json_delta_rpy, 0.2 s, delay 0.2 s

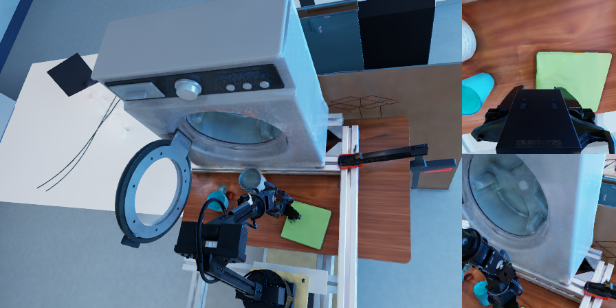R 193 6 43, 3 0 -100, -19 -98 0, 37. Camera 3 -250 918, 34 42 -84, 17 -91 -38

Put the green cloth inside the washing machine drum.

{"arm": {"position": {"x": -2.6, "y": 0.7, "z": -10.7}, "rotation": {"roll": 0.0, "pitch": 0.4, "yaw": 0.2}, "grip": 0.62}}
